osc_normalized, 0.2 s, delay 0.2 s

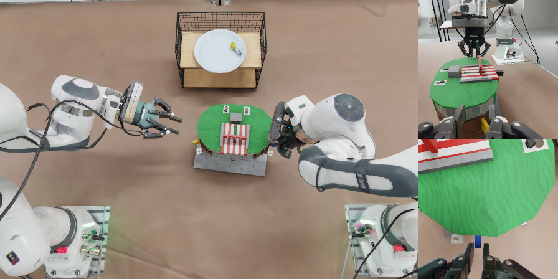R 260 -179 145, 13 22 -97, 95 -30 6, 14. L 292 151 224, -19 -91 -37, -98 21 -1, 31. Camera -41 28 1065, 32 2 -95, -1 -100 -3

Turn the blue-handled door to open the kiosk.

[0.031, -0.008, 0.002, -0.002, 0.011, 0.072, 0.66, 0.000, 0.000, 0.000, 0.000, 0.000, 0.000, 0.25]
